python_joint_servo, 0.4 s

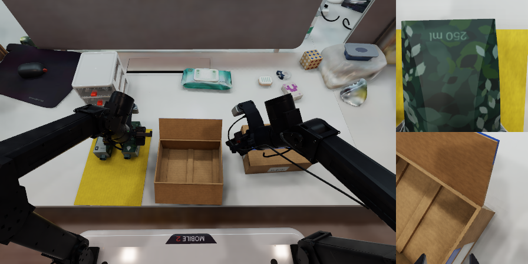R joints 21 78 57 -34 -25 2, 294 -111 140, 30 59 -75, 52 -76 -39, 29. L joints -17 96 63 -37 -7 -15, 353 220 45, 30 2 -95, -1 -100 -2, 52. Camera 0 -4 704, 50 -1 -86, -1 -100 1
right.servo_j([0.373, 1.358, 0.993, -0.595, -0.442, 0.037])
right.gripper.move(0.029)
left.servo_j([-0.298, 1.672, 1.092, -0.653, -0.127, -0.257])
left.gripper.move(0.052)

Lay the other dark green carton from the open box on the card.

right.servo_j([0.649, 1.310, 0.954, -0.587, 0.026, 0.410])
right.gripper.move(0.030)
left.servo_j([-0.299, 1.686, 1.094, -0.645, -0.106, -0.250])
left.gripper.move(0.063)
